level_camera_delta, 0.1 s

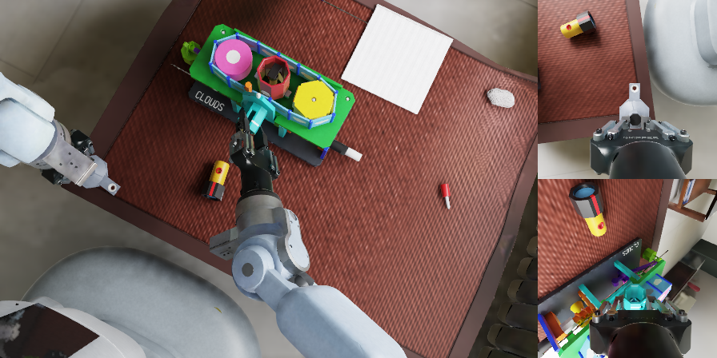R -32 994 254, -9 50 86, -62 -71 34, 37. L -322 1026 175, 1 100 -2, -59 -1 -81, 20. Camera 1118, 0 99 15, 100 0 0

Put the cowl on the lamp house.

R500500500500500500463 L527443514497511490480
